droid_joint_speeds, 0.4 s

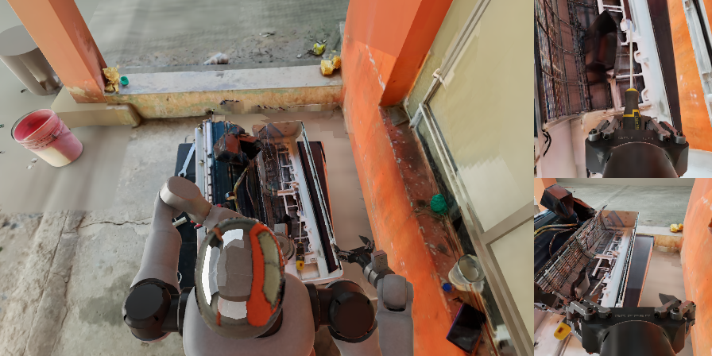R joints -122 72 71 135 21 -31 -37, 299 -340 216, 79 22 -58, 27 -96 0, 102. L joints 172 84 -89 -103 -153 -22 -45, 304 -182 61, 23 -37 -90, -8 -93 36, 31. Camera -142 -33 1331, 54 -2 -84, -3 -100 0

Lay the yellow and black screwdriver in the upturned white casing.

[0.00, 0.00, 0.00, 0.00, 0.00, 0.00, 0.00, 0.00, 0.00, 0.04, 0.08, 0.05, -0.04, -0.02, 0.08, 1.00]
